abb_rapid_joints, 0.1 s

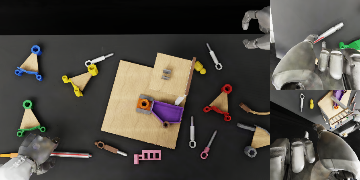R joints 69 -47 38 70 -113 32 10, 583 -268 250, 2 26 -97, -100 5 0, 30, tips -50 -75 196, -46 -112 196, -26 -77 96, -8 -80 90, 10 -86 79. L joints -22 -73 75 113 -131 6 -10, 249 301 25, -9 0 -100, 100 -3 -9, 28, tips -47 77 193, -46 114 194, -25 79 99, -6 81 93, 14 87 84. Camera 260 33 1030, 20 0 -98, 2 -100 0
T_ROB_R: MoveAbsJ [68.7,-47.0,38.0,69.7,-112.7,31.8,10.3], vmax, fine, tool0;
T_ROB_R: g_MoveTo 29.8;
T_ROB_R: Set_thumb [-49.5,-74.9,196.3];
T_ROB_R: Set_index [-45.9,-112.3,196.0];
T_ROB_R: Set_middle [-26.4,-77.1,95.7];
T_ROB_R: Set_ring [-8.3,-80.1,90.2];
T_ROB_R: Set_little [9.9,-86.3,79.1];
T_ROB_L: MoveAbsJ [-21.8,-72.8,75.2,113.3,-130.6,6.3,-10.3], vmax, fine, tool0;
T_ROB_L: g_MoveTo 27.7;
T_ROB_L: Set_thumb [-47.0,77.5,193.4];
T_ROB_L: Set_index [-45.8,113.6,194.1];
T_ROB_L: Set_middle [-24.8,79.4,98.6];
T_ROB_L: Set_ring [-5.6,81.1,93.1];
T_ROB_L: Set_little [13.8,86.8,83.6];

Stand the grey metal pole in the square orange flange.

T_ROB_R: g_MoveTo 32.0;
T_ROB_R: Set_thumb [-49.5,-75.1,196.2];
T_ROB_R: Set_index [-45.6,-111.6,195.8];
T_ROB_R: Set_little [9.9,-86.3,79.0];
T_ROB_L: MoveAbsJ [-20.4,-73.4,73.2,112.9,-130.1,5.5,-10.6], vmax, fine, tool0;
T_ROB_L: g_MoveTo 26.5;
